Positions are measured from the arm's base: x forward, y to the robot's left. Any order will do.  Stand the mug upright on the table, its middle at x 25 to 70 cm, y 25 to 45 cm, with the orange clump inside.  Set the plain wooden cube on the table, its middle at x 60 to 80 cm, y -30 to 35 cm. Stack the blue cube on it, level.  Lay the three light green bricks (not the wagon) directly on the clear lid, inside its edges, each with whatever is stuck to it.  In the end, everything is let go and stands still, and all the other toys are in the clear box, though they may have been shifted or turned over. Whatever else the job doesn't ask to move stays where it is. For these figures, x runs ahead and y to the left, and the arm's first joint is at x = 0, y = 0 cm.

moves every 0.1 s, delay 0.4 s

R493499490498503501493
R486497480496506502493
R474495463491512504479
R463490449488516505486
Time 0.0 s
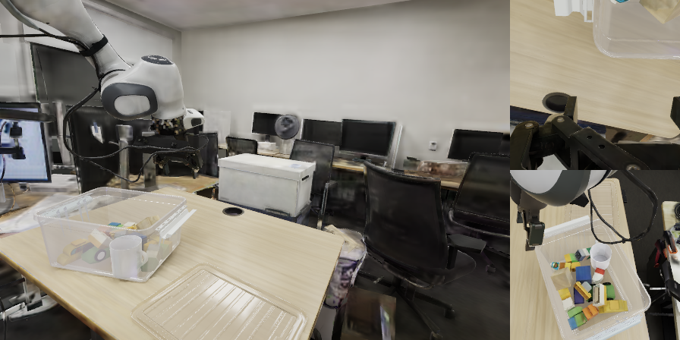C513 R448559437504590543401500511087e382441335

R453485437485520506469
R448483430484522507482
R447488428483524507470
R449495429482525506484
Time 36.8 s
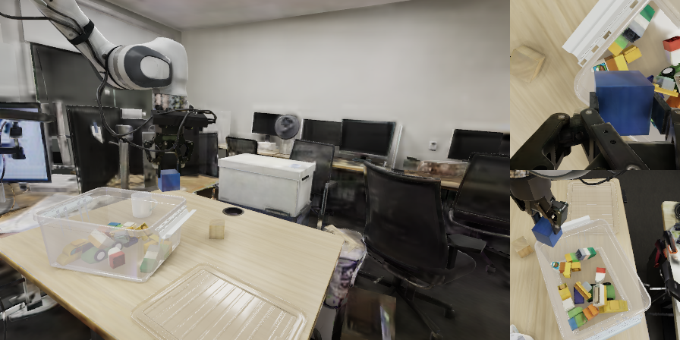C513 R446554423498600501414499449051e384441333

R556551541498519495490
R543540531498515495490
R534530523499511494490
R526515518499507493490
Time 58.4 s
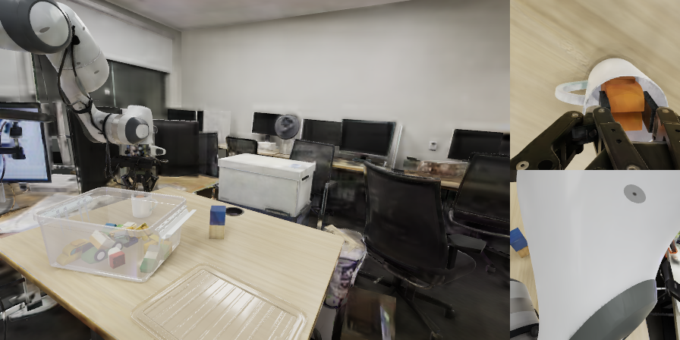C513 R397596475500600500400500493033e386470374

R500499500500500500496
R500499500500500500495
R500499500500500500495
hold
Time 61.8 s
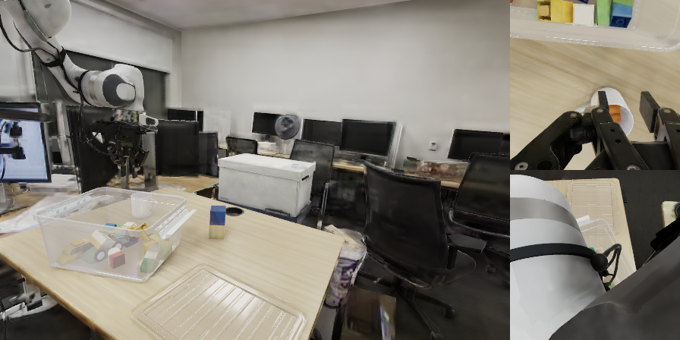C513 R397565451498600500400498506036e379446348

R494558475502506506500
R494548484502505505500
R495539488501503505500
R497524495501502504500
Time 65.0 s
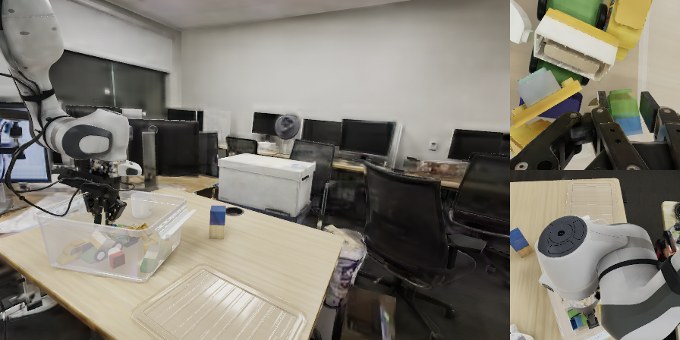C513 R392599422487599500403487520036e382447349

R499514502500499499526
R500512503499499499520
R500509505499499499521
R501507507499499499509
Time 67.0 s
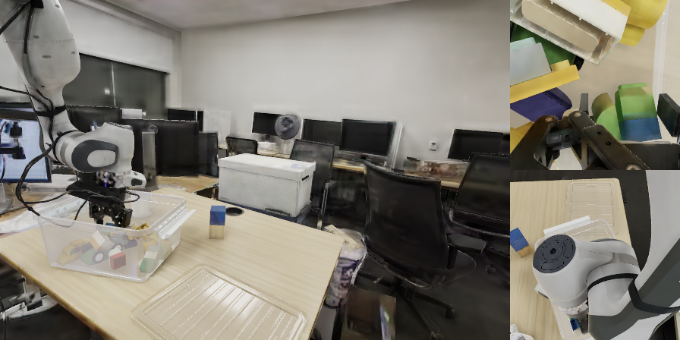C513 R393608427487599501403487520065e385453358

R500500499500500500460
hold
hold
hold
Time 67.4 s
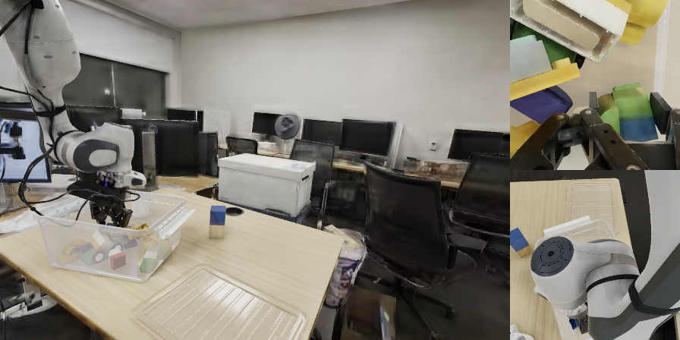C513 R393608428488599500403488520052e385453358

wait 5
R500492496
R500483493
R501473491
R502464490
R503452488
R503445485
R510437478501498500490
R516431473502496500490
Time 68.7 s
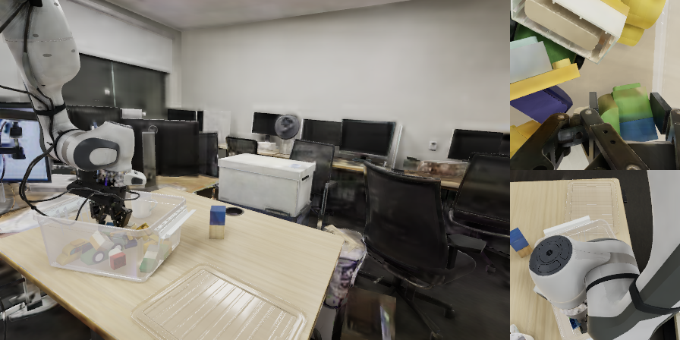C513 R393607427488599499403488520052e384453358

R529425466502492500490
R538422460502489500490
R547425456502487500490
R553429455503486500490
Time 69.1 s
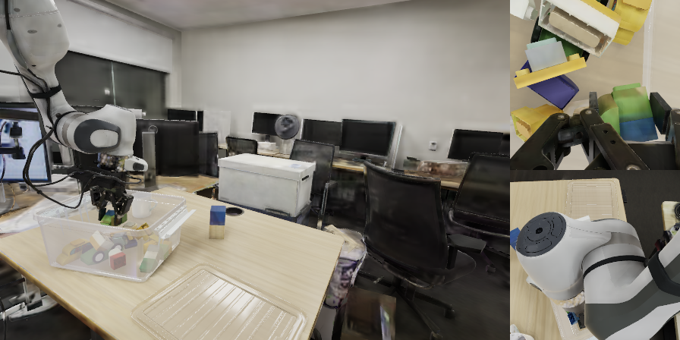C513 R395596426488599498403488520052e381447350

R559443453503484500490
R564455452502483500490
R569472451502482500490
R572483453502483501490
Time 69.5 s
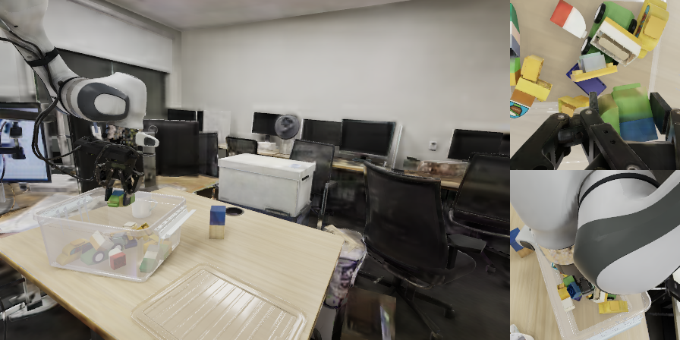C513 R409573416488599497401488510051e376439332

R574490455501483501490
R575494456501483501490
R576498459501483501490
R577503461501482501490
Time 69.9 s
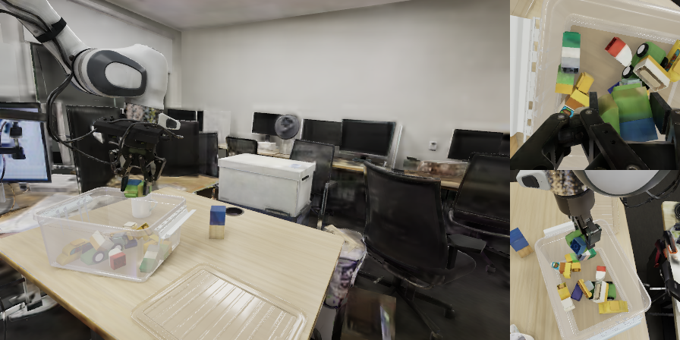C513 R427561403489599496401489497051e374437322

R573515468500483501490
R569525475500483501490
R557539484500484501490
R549550490500485501490
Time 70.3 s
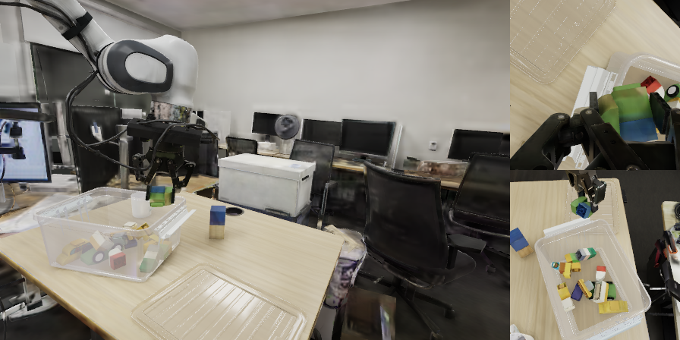C513 R453559386490599495403489480051e379437322

R537559495501486500490
R529563498501487500490
R523564500502487500490
R521563501503488500490
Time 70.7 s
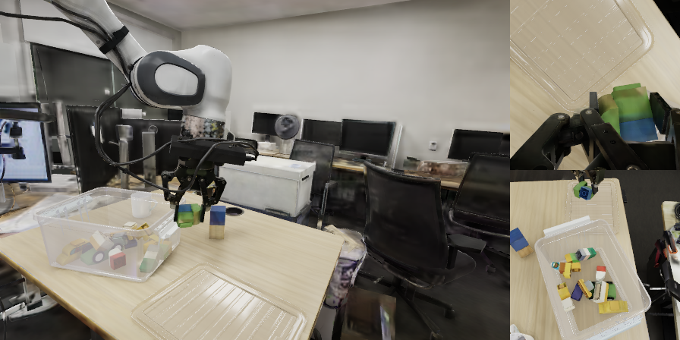C513 R470564376489599493406488467051e388440327

R518556502504489500490
R516549503504490500490
R511535506504493500490
R508524508505495500490
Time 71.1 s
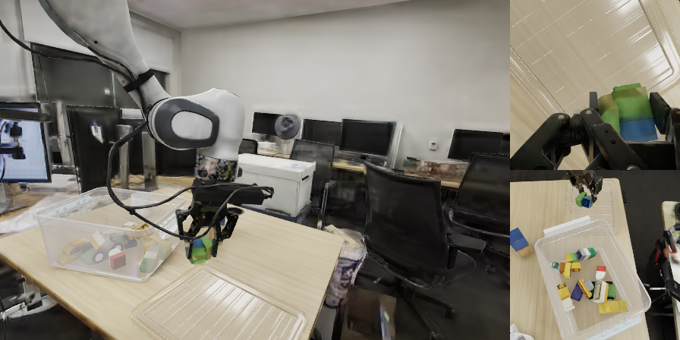C513 R479586372490599489412486455051e401448336

R506517510505497500490
R505513511505498500490
R503513510505499500490
R501514509505500500490
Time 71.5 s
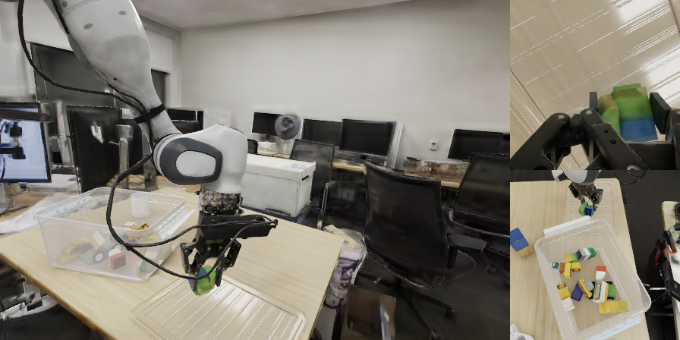C513 R482601369491599487416486447051e410455342

R501510509505500500490
R502506509505500500490
R502502510506500500490
R502502510506500500490
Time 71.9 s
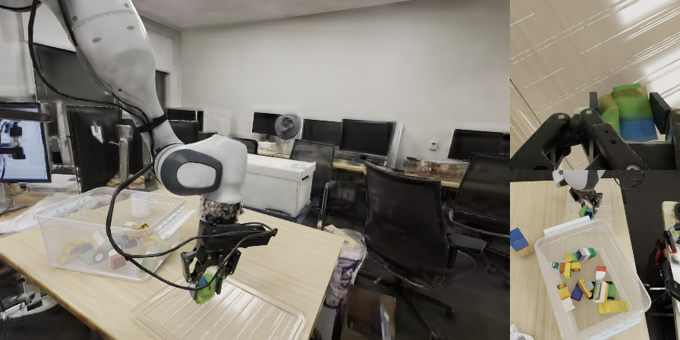C513 R482605369491599487417485446051e412457343

R502502510505500500515
R502502508504500500515
R501502505503500500515
R501501503502500500510
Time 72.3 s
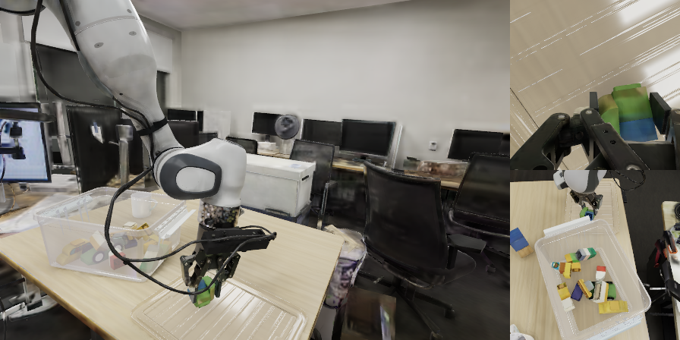C513 R482607369491599487417486446051e413458344

hold
hold
hold
hold
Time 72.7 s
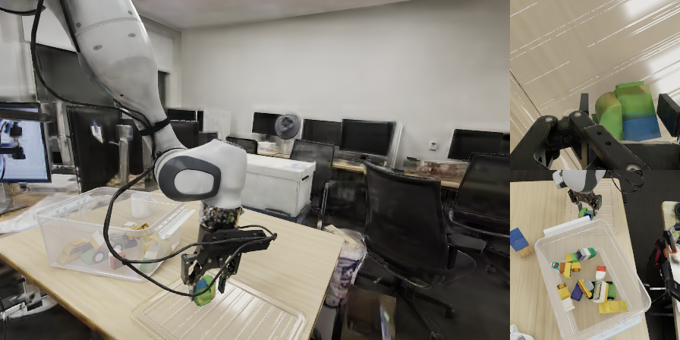C513 R482608371491599492417488445066e413459344

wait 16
R497490498
R495481497
R493469499500499500500
R491461501500498499500
R484451508500494497500
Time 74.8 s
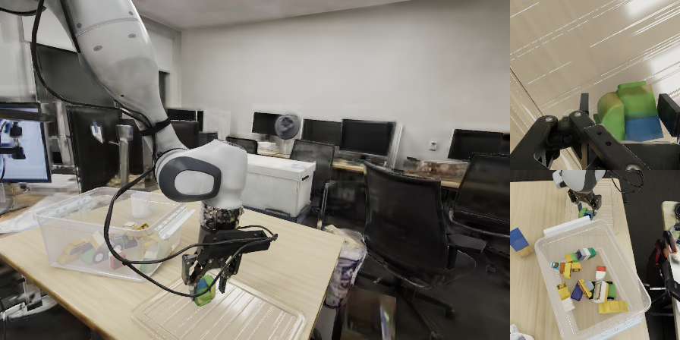C513 R482608371491599492417488445066e413458343

R478445515500490495500
R469436521500486493500
R464430524500484492500
R460426525501483491500
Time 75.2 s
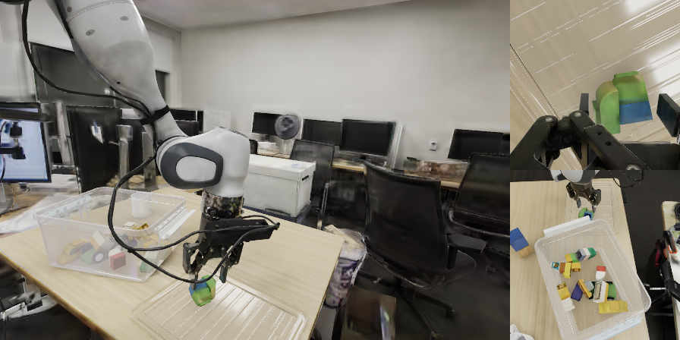C513 R482600373490599493417488445066e410455341

R459426526501482490500
R456434532501482490500
R453444539502481489500
R450462550502482489500
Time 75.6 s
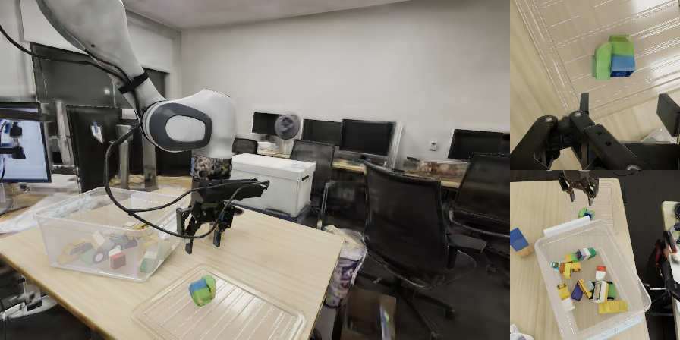C513 R476581381496600495425494435066e397446335

R449478558501482489500
R450501560501483489500
R454519561502482489500
R466541549503483489500
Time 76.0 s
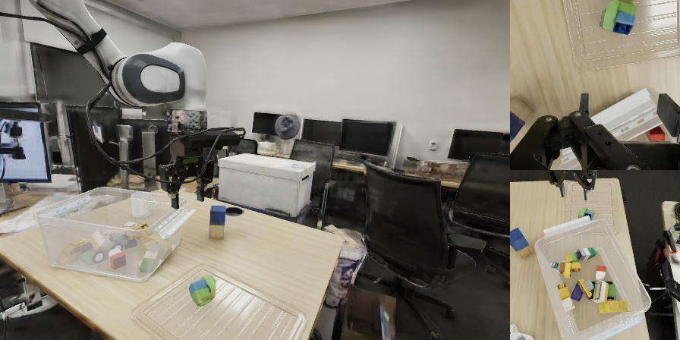C513 R464560393505600499438502421066e382439326

R477557538503483489500
R490570523503485490500
R497577514503486492500
R499575509503488493500
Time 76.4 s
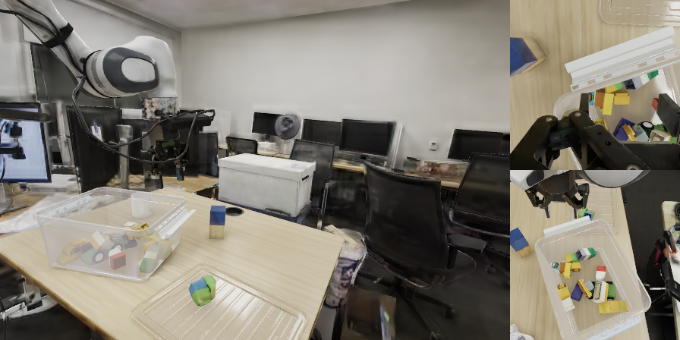C513 R447557411513599503455509411066e377438325

R499572506503488494500
R495557502503491495500
R490545499503493497500
R489527500503495498500
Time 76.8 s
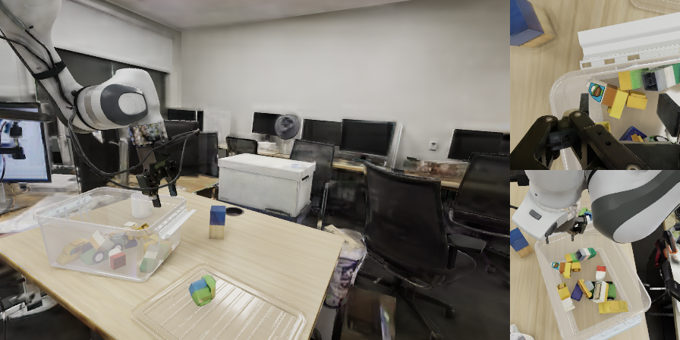C513 R443574417521597508471514405066e382441334

R489513502503497499500
R491505503503498500500
R491502504
R492503503
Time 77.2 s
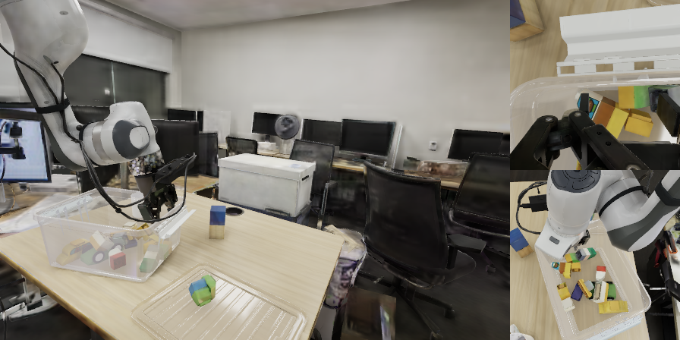C513 R444590416525596511480516403066e389446343

R492503503
R492503502
R494503500
R497502500
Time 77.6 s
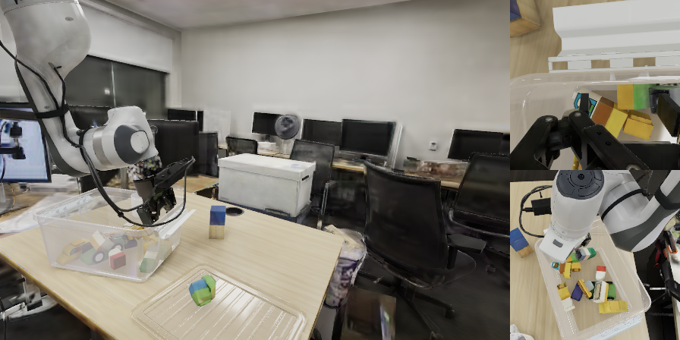C513 R444592416525596512482517403066e390447345

hold
hold
hold
R504505503
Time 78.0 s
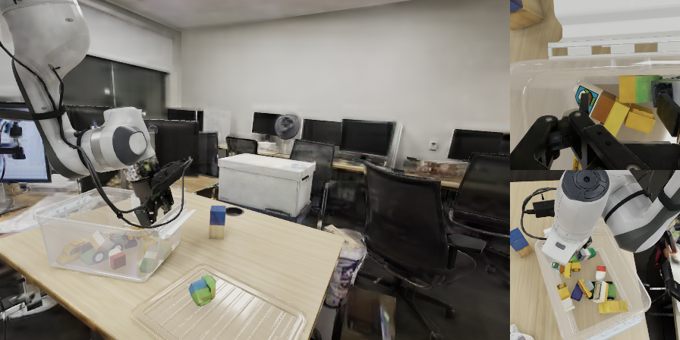C513 R442593416525596514482519403066e389447345

R507509506500501499500
R509514507
R510517508
R512519510499501500500
R513520511
R513519510500502500500
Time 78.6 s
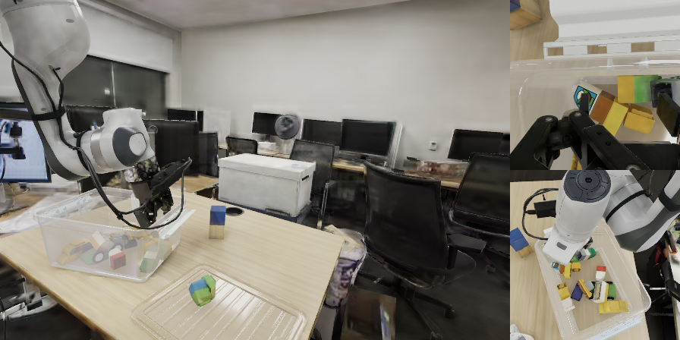C513 R442593416525596514482519403066e390447346

R513518509
R510515504
R508512501
R505508497
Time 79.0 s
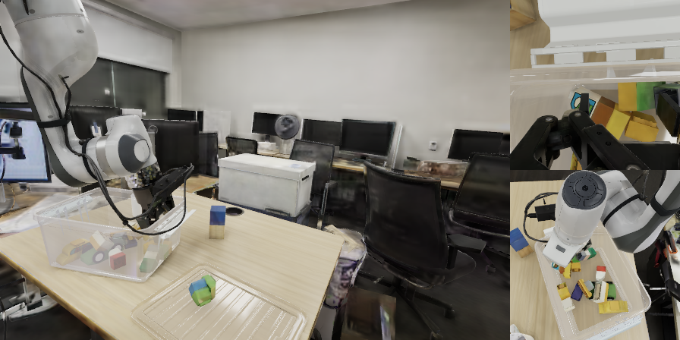C513 R443598416525596513481518404066e391450349

R504505494
R502504491
R499503488
R498505486
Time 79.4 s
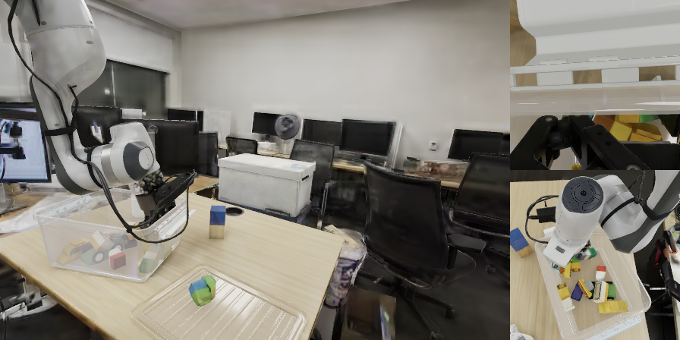C513 R445602416524596513480519404066e393452352

R498505486
R499507491
R500509495
R499512497
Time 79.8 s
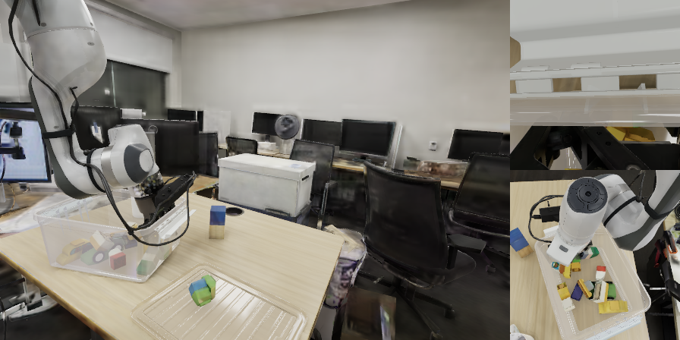C513 R445603414525596514480519404066e393453353

R499513497
R499511498
R500508499
R501504500
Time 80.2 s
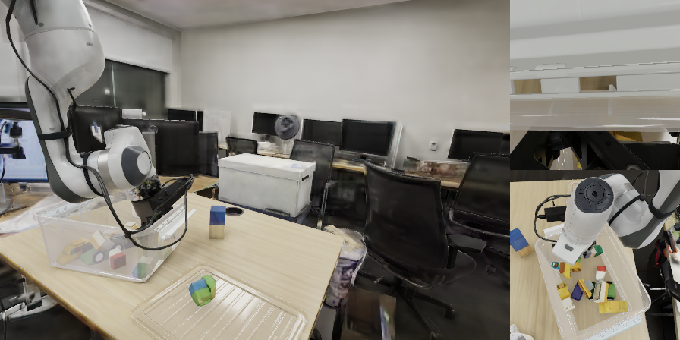C513 R445604411525596514480519404066e392453354

R503502500
R503502500499500499460
R503502500499500499460
R503502500499500499460
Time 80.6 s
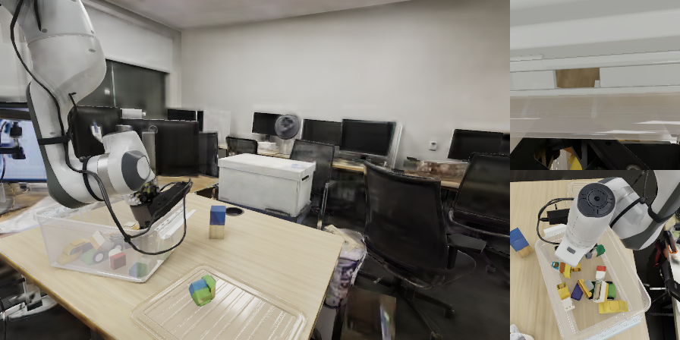C513 R444607411525596514480519404066e392454356

R502502501499500500460
R502502501499500500460
R502502501499500500460
R502502501
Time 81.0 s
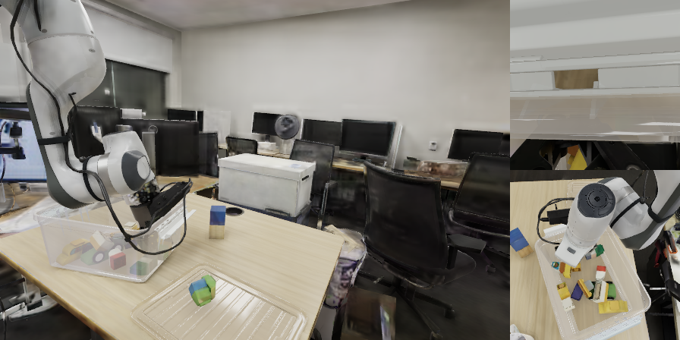C513 R444607410525596514480519404056e391454357

R502502501
R502502501
R502502501
R502502501
R502502500
R502502500
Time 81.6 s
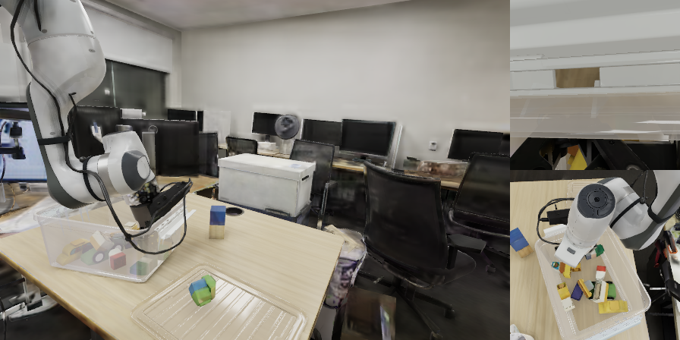C513 R444607410525596513480519404056e391455357

R501502499
R501502499
R501502499
R501502499
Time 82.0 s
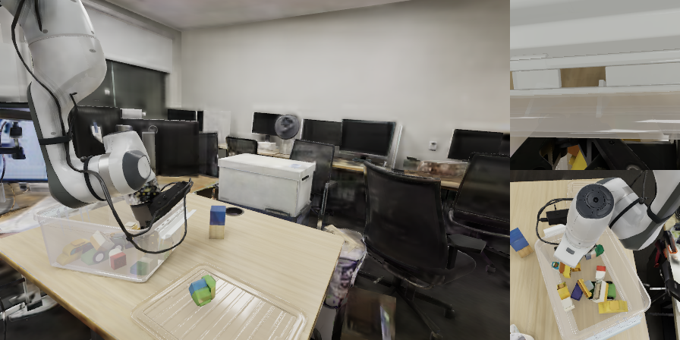C513 R444607411525596513480519404056e391455357

R501502499
R501502499
R501502499
R501502499
R501502499
R501502499
R499493497
R497485496
R496475496
R495465495
R491453497
R485444496
R480433493
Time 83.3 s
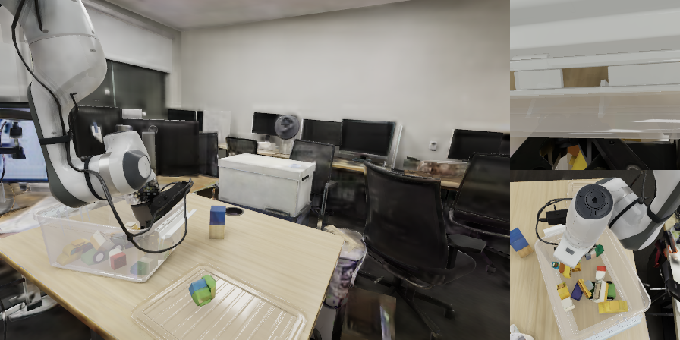C513 R444607411525596513480518404056e392454356

R475425489
R477412485
R480403482
R491400476
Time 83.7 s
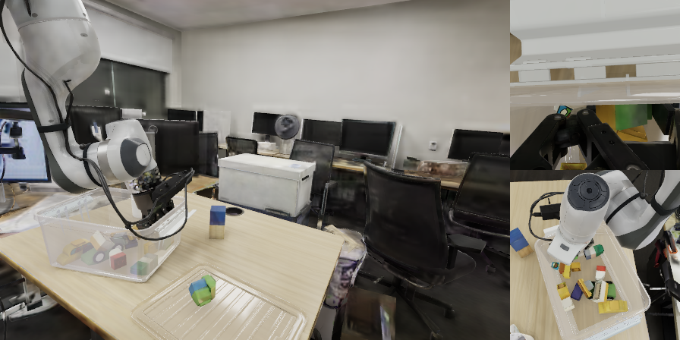C513 R444598413526596512480517404056e390449348

R501401471
R521422460
R539444452503499501490
R556471447503499502490
